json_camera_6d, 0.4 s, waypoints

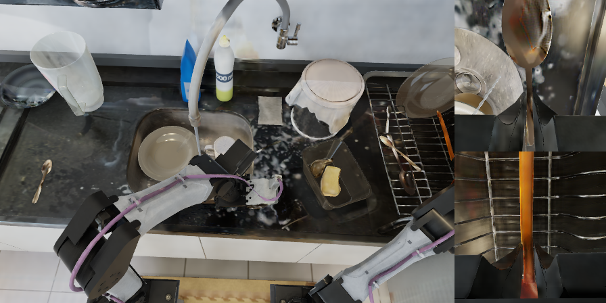R 639 32 844, 6 -6 100, 100 0 -6, 12. L 12 134 826, 38 38 85, -5 92 -39, 7. Camera 849, 1 -48 -88
{"right": {"position": [0.639, 0.032, 0.844], "rotation": [-0.001, -0.998, -0.059, 0.998, 0.002, -0.059], "gripper": 0.012}, "left": {"position": [0.012, 0.134, 0.826], "rotation": [0.925, -0.107, -0.364, -0.048, 0.919, -0.391], "gripper": 0.007}}

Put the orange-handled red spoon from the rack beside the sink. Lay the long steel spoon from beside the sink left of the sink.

{"right": {"position": [0.495, 0.042, 0.785], "rotation": [-0.343, -0.938, -0.047, 0.932, -0.347, 0.105], "gripper": 0.000}, "left": {"position": [-0.104, 0.144, 0.826], "rotation": [0.902, -0.397, -0.169, 0.333, 0.890, -0.312], "gripper": 0.000}}
